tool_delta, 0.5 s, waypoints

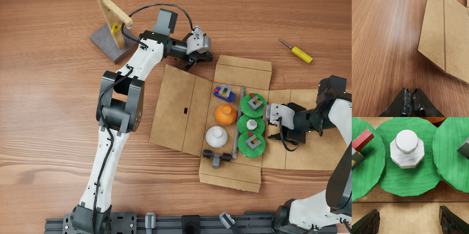R 243 854 250, -55 83 10, 16 -1 99, 57. L 66 870 495, 88 47 -2, -3 1 -100, 0. Camera 890, -4 95 32, 100 5 0

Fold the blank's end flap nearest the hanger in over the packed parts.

R495499518500500504499 L504502495498503499500
